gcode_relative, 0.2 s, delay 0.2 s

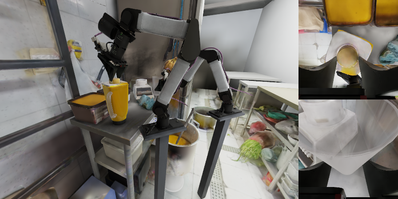R 449 59 672, 79 59 -17, 60 -80 -1, 71. L 141 436 843, 38 42 -82, 74 -68 0, 52. Camera -411 456 929, 88 -32 -36, -34 -94 0

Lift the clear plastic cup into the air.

T1 G91 G1 X-42.0 Y-1.1 Z9.9 A6.4 B4.9 C-1.1 S29.7
T2 G91 G1 X2.0 Y-5.8 Z17.4 A-0.2 B-1.2 C-0.1 S76.7
